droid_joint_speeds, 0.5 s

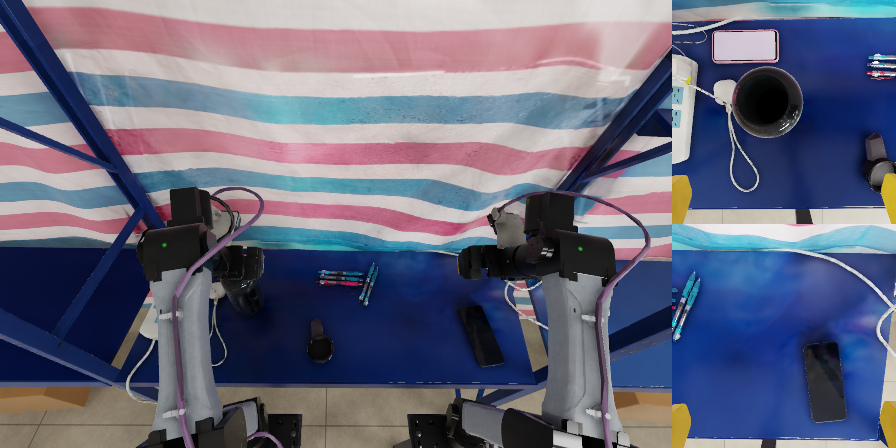R joints -12 76 97 -83 -6 -12, 274 -270 313, 47 0 -88, 3 -100 2, 93. L joints 12 77 97 -84 5 12, 270 275 310, 45 0 -89, -1 -100 -1, 93. Camera -71 71 876, 62 -2 -78, 0 -100 3

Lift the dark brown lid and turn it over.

[0.43, -0.24, -0.56, 0.24, -0.11, -0.38, 0.00, 0.00, 0.00, 0.00, 0.00, 0.00, 0.00, 0.00]
